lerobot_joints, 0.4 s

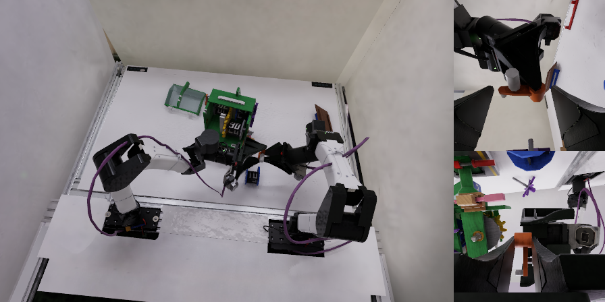R joints -2 78 54 -65 -49 98, 224 -158 175, 2 76 -65, -99 11 10, 23. L joints -54 102 48 50 44 87, 217 -140 197, -12 -99 -6, -9 7 -99, 83. Camera -161 -50 922, 47 3 -88, 10 -99 2
{"right_j1.pos": -1.7, "right_j2.pos": 78.0, "right_j3.pos": 54.4, "right_j4.pos": -65.4, "right_j5.pos": -49.4, "right_j6.pos": 98.4, "right_grip.pos": 26, "left_j1.pos": -54.2, "left_j2.pos": 101.8, "left_j3.pos": 48.2, "left_j4.pos": 49.6, "left_j5.pos": 43.6, "left_j6.pos": 87.2, "left_grip.pos": 95}

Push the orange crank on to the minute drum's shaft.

{"right_j1.pos": -1.7, "right_j2.pos": 78.0, "right_j3.pos": 54.4, "right_j4.pos": -65.4, "right_j5.pos": -49.4, "right_j6.pos": 98.4, "right_grip.pos": 0, "left_j1.pos": -54.2, "left_j2.pos": 101.8, "left_j3.pos": 48.2, "left_j4.pos": 49.7, "left_j5.pos": 43.6, "left_j6.pos": 87.1, "left_grip.pos": 48}
